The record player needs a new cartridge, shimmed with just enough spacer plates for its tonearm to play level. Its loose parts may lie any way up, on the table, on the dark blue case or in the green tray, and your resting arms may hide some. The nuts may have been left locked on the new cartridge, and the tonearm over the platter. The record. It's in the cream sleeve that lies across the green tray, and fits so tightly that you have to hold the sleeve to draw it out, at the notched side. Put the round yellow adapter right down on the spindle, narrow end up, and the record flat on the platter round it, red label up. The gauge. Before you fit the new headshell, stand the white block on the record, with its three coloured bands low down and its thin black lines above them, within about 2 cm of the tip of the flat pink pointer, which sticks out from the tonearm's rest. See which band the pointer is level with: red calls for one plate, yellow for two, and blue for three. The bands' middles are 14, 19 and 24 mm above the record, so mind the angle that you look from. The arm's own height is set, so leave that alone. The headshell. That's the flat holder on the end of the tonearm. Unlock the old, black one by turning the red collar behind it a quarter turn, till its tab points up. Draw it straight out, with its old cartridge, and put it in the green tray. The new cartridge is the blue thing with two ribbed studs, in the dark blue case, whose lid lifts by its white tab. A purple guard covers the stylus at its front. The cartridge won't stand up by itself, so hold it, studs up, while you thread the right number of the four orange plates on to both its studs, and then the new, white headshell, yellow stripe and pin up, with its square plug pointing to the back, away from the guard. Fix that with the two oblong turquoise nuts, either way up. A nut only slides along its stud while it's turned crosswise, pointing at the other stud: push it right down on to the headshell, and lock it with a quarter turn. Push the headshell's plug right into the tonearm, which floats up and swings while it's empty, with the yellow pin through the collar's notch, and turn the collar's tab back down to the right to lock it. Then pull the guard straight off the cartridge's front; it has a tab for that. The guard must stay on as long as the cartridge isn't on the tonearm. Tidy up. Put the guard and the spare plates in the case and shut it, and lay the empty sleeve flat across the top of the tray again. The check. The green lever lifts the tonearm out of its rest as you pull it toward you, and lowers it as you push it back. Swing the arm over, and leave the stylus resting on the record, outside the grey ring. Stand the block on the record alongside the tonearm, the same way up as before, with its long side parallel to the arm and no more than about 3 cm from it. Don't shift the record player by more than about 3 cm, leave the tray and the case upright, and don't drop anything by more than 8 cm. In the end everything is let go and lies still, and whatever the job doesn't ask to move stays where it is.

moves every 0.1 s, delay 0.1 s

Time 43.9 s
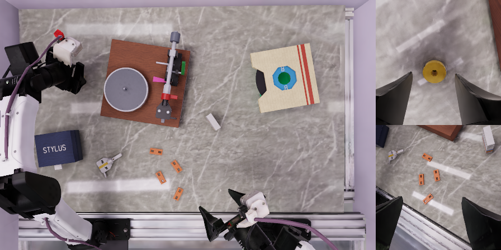C591 R514656203447552567585537538086 L405705291524587542587500451062

L500517500
L500515499
L500512500
L500510500
L500509500
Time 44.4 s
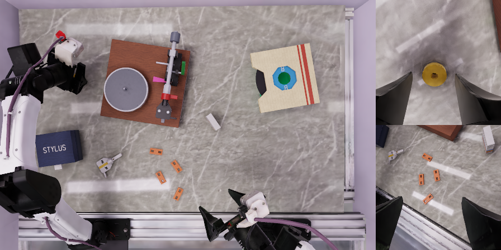C591 R514656203447552567585537538086 L405707291524587542587500451062

L501509500
L500509499
L500507499
L500503500
hold
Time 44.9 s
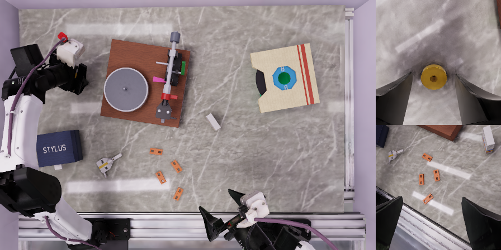C591 R514656203447552567585537538086 L405710291524588542587500451062

L500498501
L500498501
L500498501
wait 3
L500498500
hold
hold
L500498500501500499460
L500498500501500499460
L500498500501500499460
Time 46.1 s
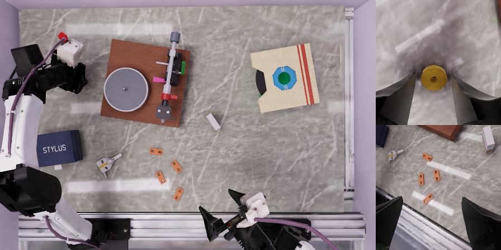C591 R514656203447552567585537538086 L405710291524587542587499451044

L500498500500500500465
L499499500500500500465
L499499500500500500465
L499490499
L499481499
L499473499
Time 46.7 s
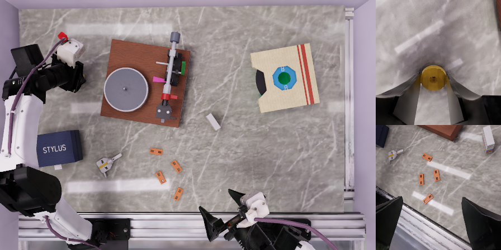C591 R514656203447552567585537538086 L405710291525587542587499451037

L499464500
L499466502
L499473502
L499480500
L499482500
